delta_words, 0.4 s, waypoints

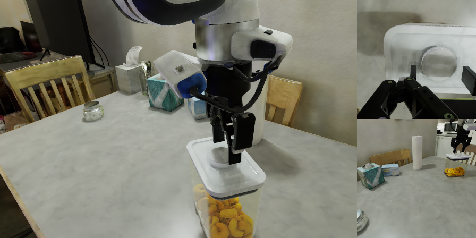R 67 256 360, 1 100 0, -24 0 97, 65. Camera 440, -3 47 88, 100 7 0

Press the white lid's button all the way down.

R left 8 up 17 near 2 tipleft 1 close 39
